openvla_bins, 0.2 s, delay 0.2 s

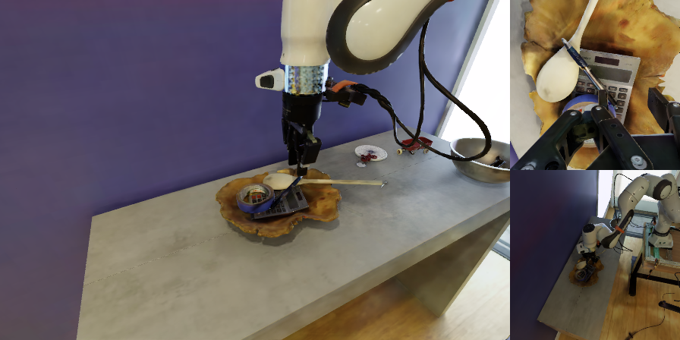R 95 -9 557, 4 84 54, 28 51 -81, 46. Camera 442, -4 -84 -54

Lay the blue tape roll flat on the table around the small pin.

113 134 125 128 133 132 132
